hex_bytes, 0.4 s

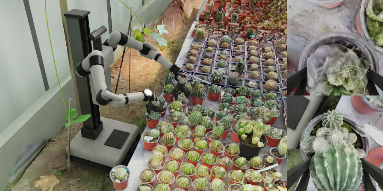R 74 1172 1495, -7 94 34, 98 1 18, 68. L 295 1194 1700, 8 97 -24, -94 -1 -33, 81. Camera 1299, 0 56 83, 100 0 0

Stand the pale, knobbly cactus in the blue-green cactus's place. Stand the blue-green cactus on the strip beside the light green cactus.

83D7AC7A98068007F97728447E67978008008005B0
